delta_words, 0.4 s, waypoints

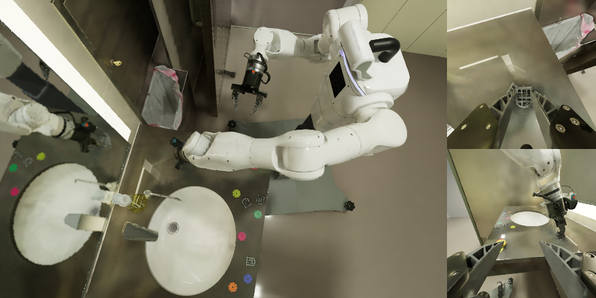R 82 929 464, -26 26 -93, -96 0 27, 58. L -171 1041 316, -35 91 23, 52 -2 86, 29. Camera 1071, 0 95 31, 100 0 0

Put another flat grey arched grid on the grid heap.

R right 0 tipaway 0 open 1 L left 2 down 1 away 1 tipaway 0 close 4
